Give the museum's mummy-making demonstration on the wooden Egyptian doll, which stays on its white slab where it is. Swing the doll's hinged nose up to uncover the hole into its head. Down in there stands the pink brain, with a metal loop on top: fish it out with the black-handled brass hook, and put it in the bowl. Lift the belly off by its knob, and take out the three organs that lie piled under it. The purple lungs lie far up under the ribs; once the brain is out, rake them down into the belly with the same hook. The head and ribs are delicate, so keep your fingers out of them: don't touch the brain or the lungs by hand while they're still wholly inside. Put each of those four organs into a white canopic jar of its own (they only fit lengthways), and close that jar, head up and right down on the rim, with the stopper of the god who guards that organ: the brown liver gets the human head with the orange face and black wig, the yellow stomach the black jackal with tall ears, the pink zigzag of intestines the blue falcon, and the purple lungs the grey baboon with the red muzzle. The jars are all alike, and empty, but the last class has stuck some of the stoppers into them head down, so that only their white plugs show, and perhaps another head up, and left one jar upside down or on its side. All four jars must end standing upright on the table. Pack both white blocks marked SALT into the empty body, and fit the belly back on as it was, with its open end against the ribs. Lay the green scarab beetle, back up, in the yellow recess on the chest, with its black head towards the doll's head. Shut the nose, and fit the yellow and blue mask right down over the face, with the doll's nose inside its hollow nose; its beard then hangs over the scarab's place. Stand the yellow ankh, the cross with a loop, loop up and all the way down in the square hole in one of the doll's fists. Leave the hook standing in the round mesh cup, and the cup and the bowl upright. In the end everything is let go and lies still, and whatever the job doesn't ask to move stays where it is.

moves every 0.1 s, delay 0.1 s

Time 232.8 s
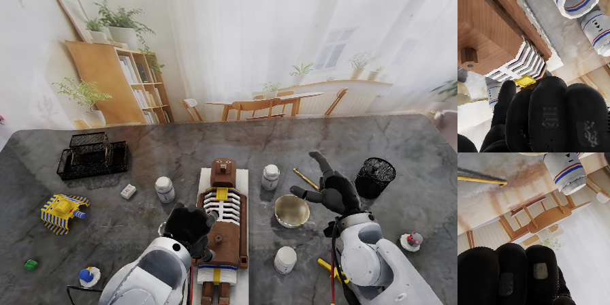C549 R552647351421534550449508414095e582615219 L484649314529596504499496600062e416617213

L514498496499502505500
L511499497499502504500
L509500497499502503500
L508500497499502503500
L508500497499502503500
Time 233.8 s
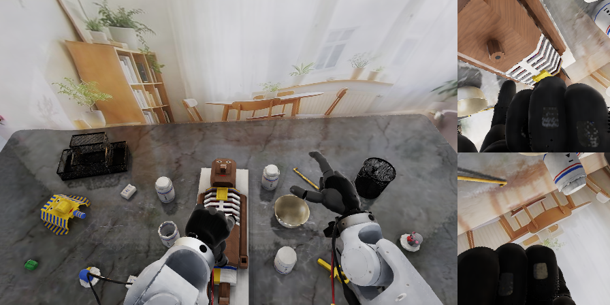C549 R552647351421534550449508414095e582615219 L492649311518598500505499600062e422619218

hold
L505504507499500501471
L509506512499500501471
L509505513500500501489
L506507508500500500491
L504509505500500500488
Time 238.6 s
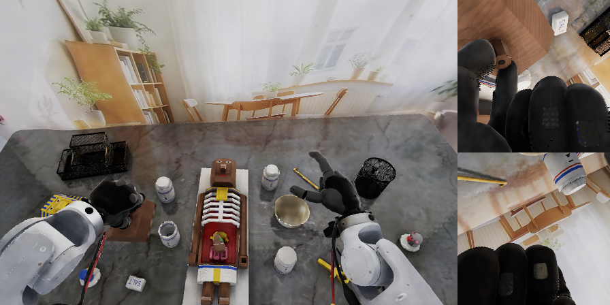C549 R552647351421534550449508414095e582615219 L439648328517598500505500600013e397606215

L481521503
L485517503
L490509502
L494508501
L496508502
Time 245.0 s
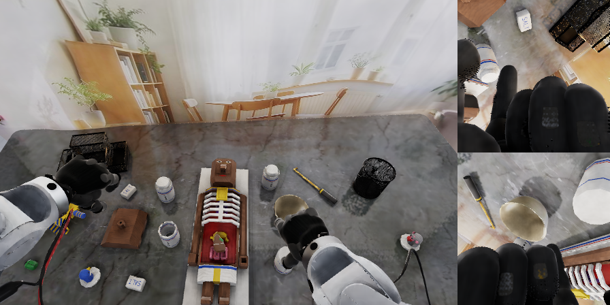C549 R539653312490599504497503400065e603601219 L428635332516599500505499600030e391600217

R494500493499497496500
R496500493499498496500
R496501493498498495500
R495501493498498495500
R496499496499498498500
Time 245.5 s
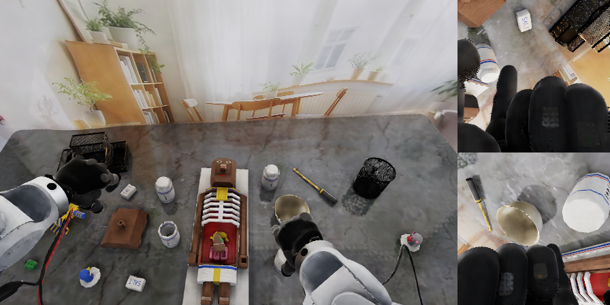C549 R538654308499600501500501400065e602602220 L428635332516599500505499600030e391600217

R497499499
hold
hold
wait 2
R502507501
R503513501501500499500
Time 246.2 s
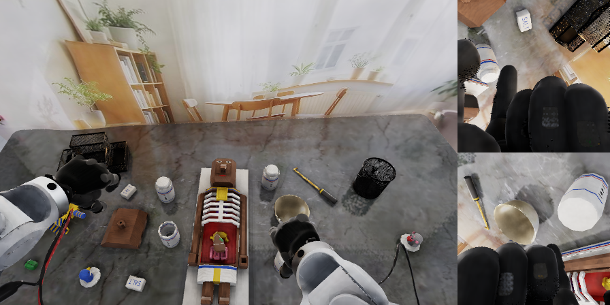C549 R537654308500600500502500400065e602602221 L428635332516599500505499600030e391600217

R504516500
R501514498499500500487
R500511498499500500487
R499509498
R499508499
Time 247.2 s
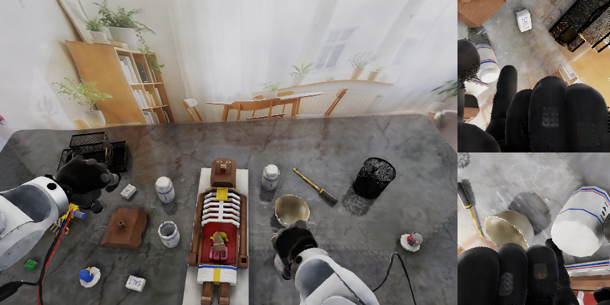C549 R538662308501600500502500400053e601603220 L428635332516599500505499600030e391600217

R498501499
hold
hold
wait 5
R500501500500501500467
R501500500500501500467
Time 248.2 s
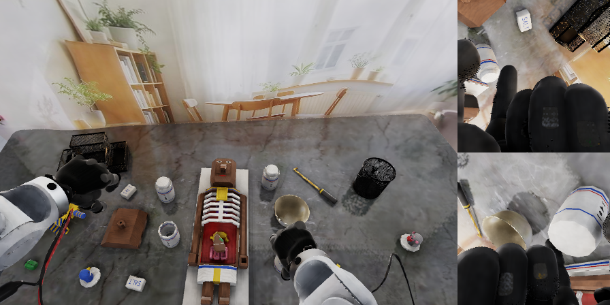C549 R538663308501600501502501400049e600603220 L428635332516599500505499600030e391601217

R500500499500500500479
R500500499500500500479
R501501499500500500479
R501501500
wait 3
R500491500 L511497502498500492534
R499482499 L522494503497500484534
R498475502501500501490 L524492505497500481516
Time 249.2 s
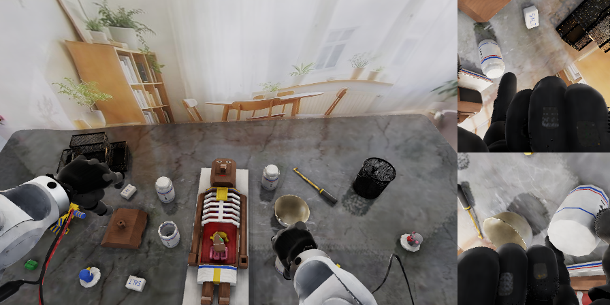C549 R538661307501600500501500400044e601603220 L431634332524597498506501600054e392602218

R499475503 L524493505496500481500
R498477506502501507490 L524494505496499482500
R496479508502502512490 L525494505497499482500
R497481511502503515490 L526494505497500481500
R496482512502504517490 L526494505496500481500
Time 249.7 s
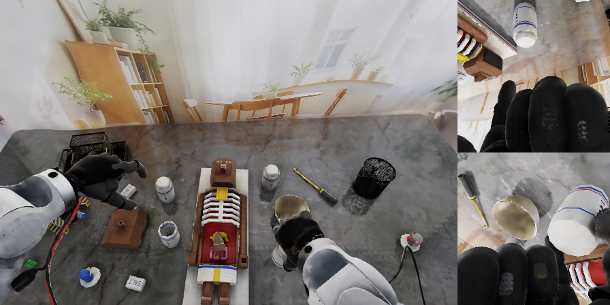C549 R536651309488599501499501400044e603601219 L444630333555583492507505600063e398607221

R497482513502504518490 L526494505496500481500
R496483512502504519490 L527495504496500481500
R497483512502504518490 L527495504496500480500
R497485511501504518490 L527495504496500480500
R496484512501504519490 L527495505496500481500
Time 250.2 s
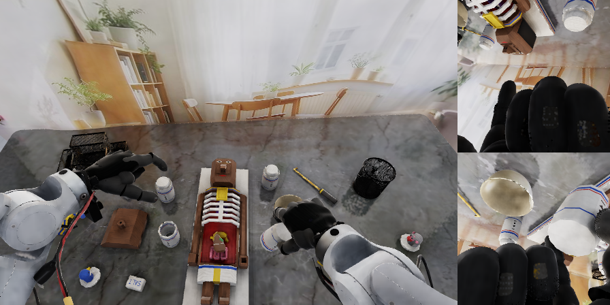C549 R532644314459591504493501400044e604599215 L457627335578561487509509599063e405612224

R496485512501504518490 L528495504496500481500
R496485512502504518490 L528495504497500481500
R495485512502504519490 L528496504496500481500
R495485512501504519490 L529495504496500481500
R495485512501504519490 L529495504496500481500
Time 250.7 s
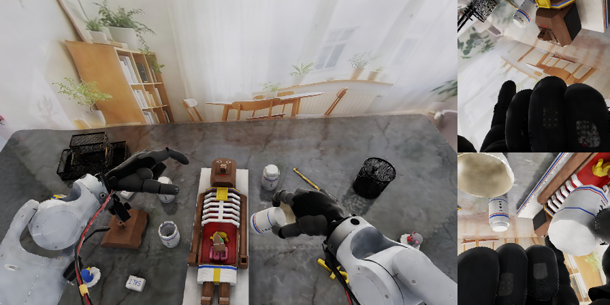C549 R529636320428569509487499401044e600602210 L472624337595527484513512598063e416617226

R495485512501504519490 L529495503496501480500
R495485512501504519490 L528495504496501480500
R495485512502504519490 L529496504496500481500
R494484512502504519490 L530495503496500482500
R495486511501503517490 L532495500497500488500
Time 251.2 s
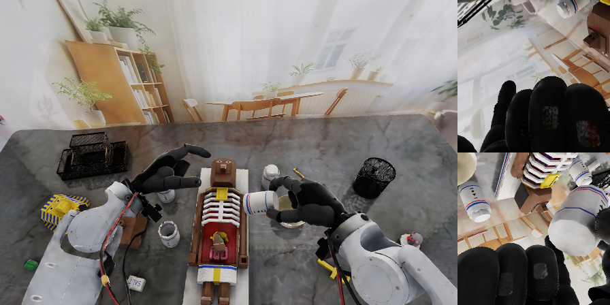C549 R525628325410540514482494402044e593607208 L486621338598492483518512598063e427621228

R496487510501503514490 L530495498498500494500
R497489509501502511490 L527495497499501496500
R498493505501501507490 L517497497
R497491507501502509490 L508500499
R496489508501503512490 L502501500
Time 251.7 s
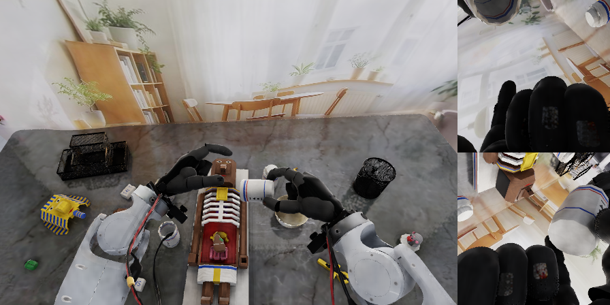C549 R523624329404520518480491402044e587611209 L497618338597482482520513597063e435622228

R495489508501502512490
R497493504501501507490
R498494504501501506490
R497493504501501507490
R497492505501502507490
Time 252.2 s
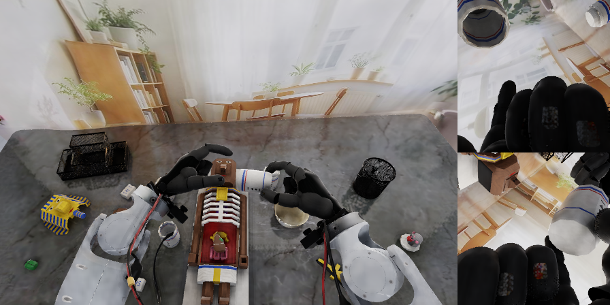C549 R522621331402505521479488403044e582614209 L497618338597482482520513597063e435622228

R496492505501501507490
R496492504501501508490
R497494503501501506490
R498497502
R499498501
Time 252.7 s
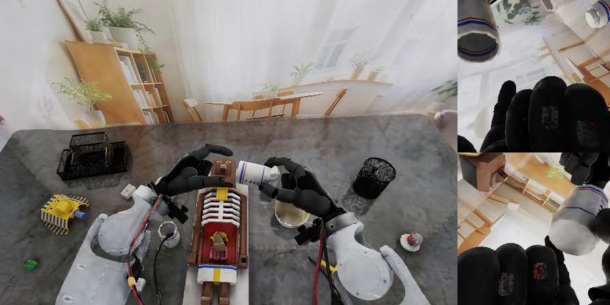C549 R520618333403494523478487403044e579615210 L497618338597482482520513597063e435622228

R499497501
R499497500
R499497500
R499497500
R499497500
R499497500
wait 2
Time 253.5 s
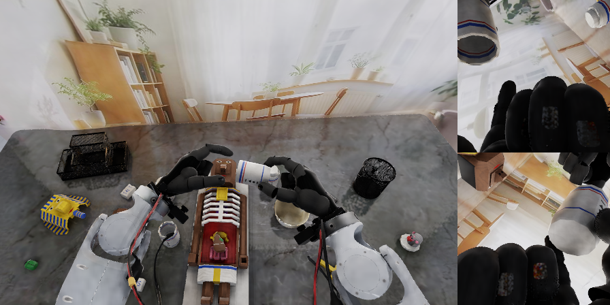C549 R520618333403494523478487403044e578615210 L497618338597482482520513597063e435622228

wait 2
L507499499
L512498497499500499500
L513497496
L511496497500500500490
L509496498500500500490
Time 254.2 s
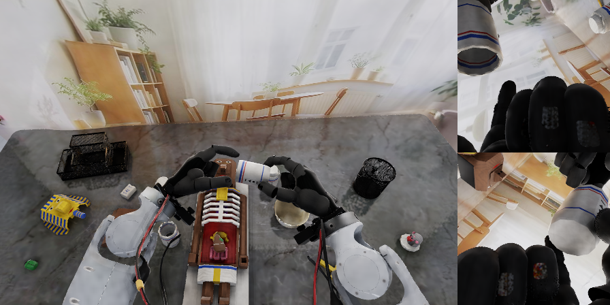C549 R520618333403494523478487403044e578615210 L501619337597481483520514597062e437622228

L508496498
L506497498
L506497498
L507497499
L505497499
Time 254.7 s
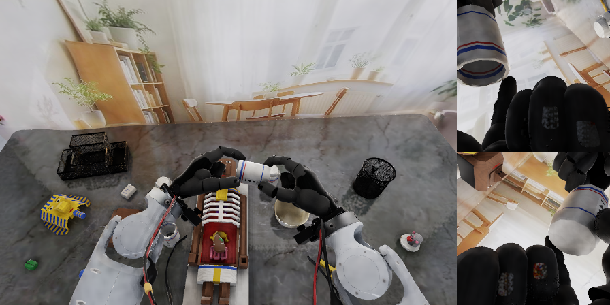C549 R520618333403494523478487403044e578615210 L505618336597481483520514597055e439622227

L502497499
L500498500
hold
hold
L500499500500500500467
L500499500500500500467
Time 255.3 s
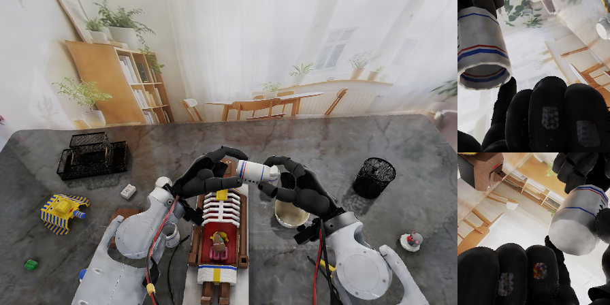C549 R520618333403494523478487403044e578615210 L506617336597481483520514597055e439622227

L501499500500501500482
L501499500500501500482
L500499499500500500482
hold
hold
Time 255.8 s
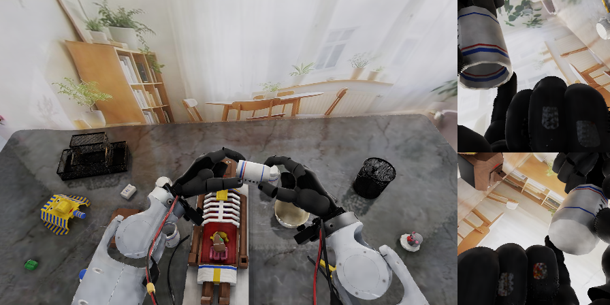C549 R520618333403493523478487403044e578615210 L506617336597481483520514597043e439622227

hold
hold
R500501500500500500520
R500501500500500500520
R500501500500500500514
R501501500
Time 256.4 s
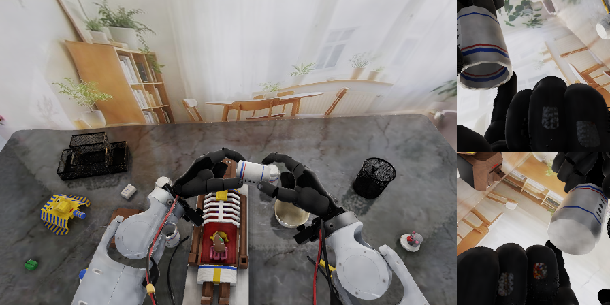C549 R520617333403493523478487403057e578615210 L506617336597481483520515597043e439622227

hold
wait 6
R511501498 L498499501
R521502495 L495499501
R531504495 L493499502
R534505496 L492500502
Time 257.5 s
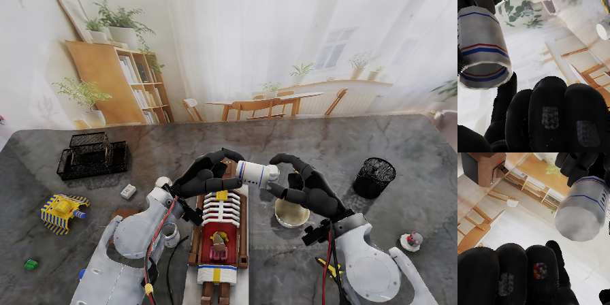C549 R525617332403492522479487403058e581614208 L505617336597481482521515597043e439622227

R537505500 L497503500502501504490
R538505502 L501506498504502507490
R534504503 L503505497504503506490
R534504503 L505507495505504507490
R535504503 L506511493506504510490
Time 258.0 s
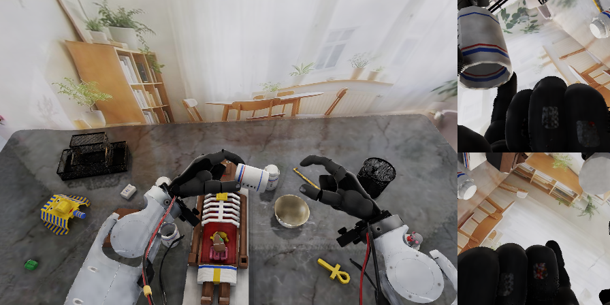C549 R543619332403492522479487403058e588610208 L505619334597490478523511597043e436622228

R536505504 L507511493506504510490
R536504504 L507509493506504509490
R537503505 L508509493507504510490
R537503505 L508509493507504510490
R522502503 L509510492508505511490
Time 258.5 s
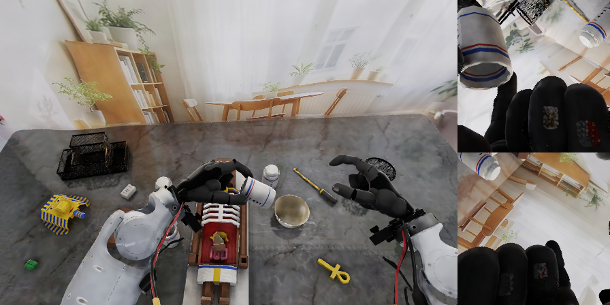C549 R560620334403493522479487403058e593607209 L509625330595510471528505596043e433621229

R508501501 L511513491509506514490
L512514489509506515490
L512513489509506514490
L512513489510506514490
L512513489510507514490
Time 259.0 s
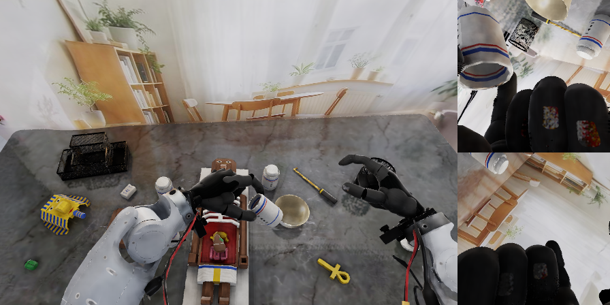C549 R564621334403493523478487403058e595606210 L514633325586539466538499593043e430621231

L513512488509507514490
L513513489509506515490
L513514489510506515490
L513514488510507514490
L513514488509507514490
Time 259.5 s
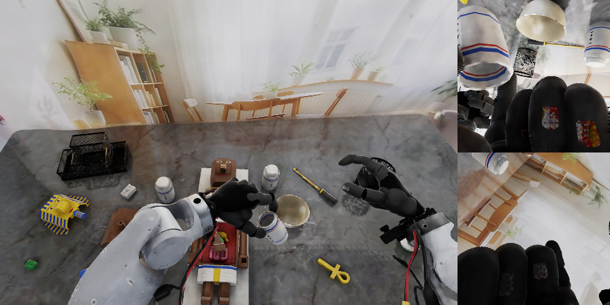C549 R564621334403493523478487403058e595606210 L520640320569564466548495588043e428620234

L513513489509506515490
L513513488509506515490
L514513488510507514490
L514514488510507514490
L514514488509506514490
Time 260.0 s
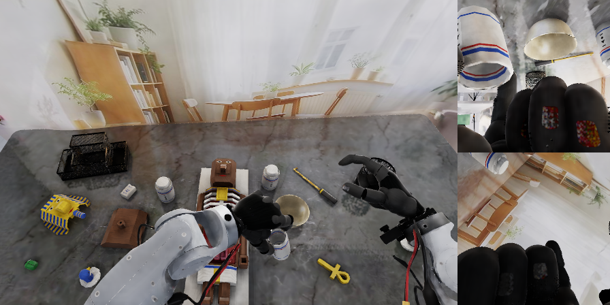C549 R564621334403493523478487403058e595606210 L526649314542587473560496580043e429620237

L513513489508506512490
L511511491507505510490
L508510494505503508490
L505510496502502505490
L503509499
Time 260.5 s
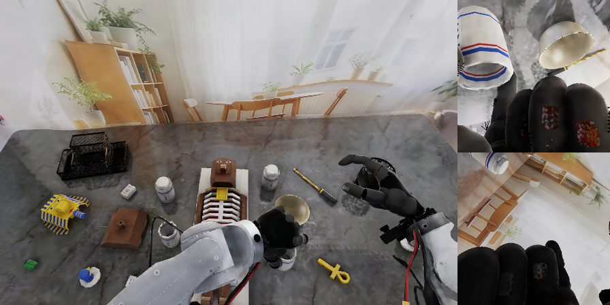C549 R564621334403493523478487403058e595606210 L531654309524595481567498574043e431619240

L501509500501500501490
L501508500
L501508499501500501490
L500509499500500502490
L501507499
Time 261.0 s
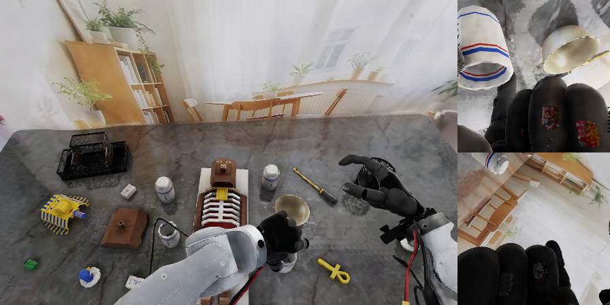C549 R564621334403493523478487403058e595606210 L532658309521596483568499574043e432619240

L500504500
hold
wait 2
L500504501
L500507502
L500506501
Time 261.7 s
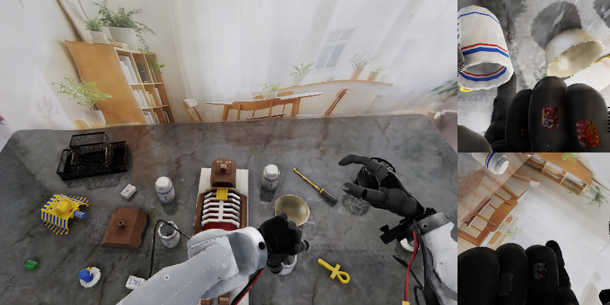C549 R564621334403493523478487403058e595606210 L532660308520596482568499574043e432620240

L500505501
L500506501
L500506500
L500503500
L500502500
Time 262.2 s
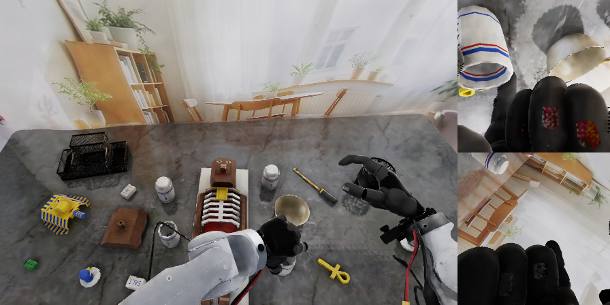C549 R564621334403493523478487403058e595606210 L532663309520596482568499574043e432620240

L500500500
hold
hold
hold
L500500500500500500524
L500500500500500500524
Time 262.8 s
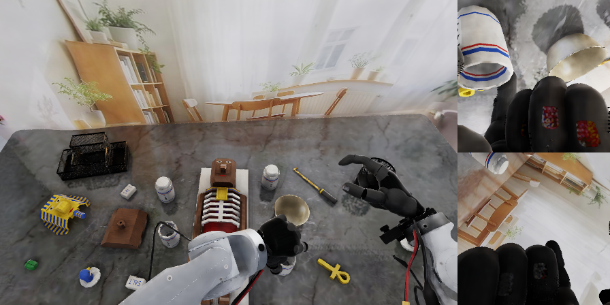C549 R564621334403493523478487403058e595606210 L532663309520596482568499574044e432620240

L500500500500500500516
hold
hold
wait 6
L499490501
L498480502
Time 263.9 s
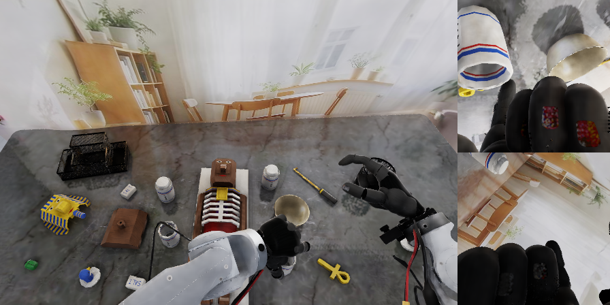C549 R564621334403493523478487403058e595606210 L532663309520596482568499574061e432620240

L494476504502502500479
L490480505504504501479
L482489505508509503491
L478495504510513504500
L474499503511514505500
